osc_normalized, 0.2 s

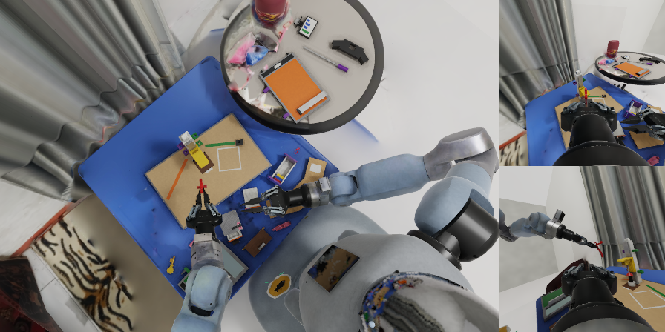R 313 19 171, 58 81 12, 81 -55 -21, 16. L 428 67 219, 65 -48 -59, -64 -76 -8, 8. Camera 267 52 1304, 10 -11 -99, -73 -69 0

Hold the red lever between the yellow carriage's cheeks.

[0.000, 0.002, 0.001, -0.003, -0.003, 0.005, 0.69, -0.059, 0.013, -0.020, -0.093, 0.201, 0.038, 1.00]
